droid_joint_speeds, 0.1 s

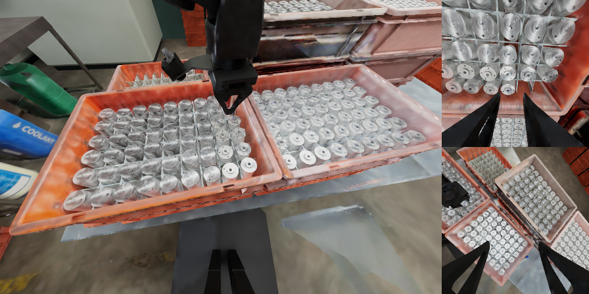R joints -134 55 96 -89 -113 20 86, 532 -253 527, 45 33 -83, 81 -55 22, 84. L joints 120 -16 -114 113 -64 -8 66, 443 10 249, 1 0 -100, 98 21 1, 39. Torso joints 80. Base. Camera 218 25 444, 50 0 -87, 0 -100 0

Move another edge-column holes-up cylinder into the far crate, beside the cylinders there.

[0.00, 0.00, 0.00, 0.00, 0.00, 0.00, 0.00, 0.16, -0.07, 0.00, 0.00, 0.03, -0.06, -0.05, -0.04, 0.61, 0.000, 0.000, 0.000, 0.00]
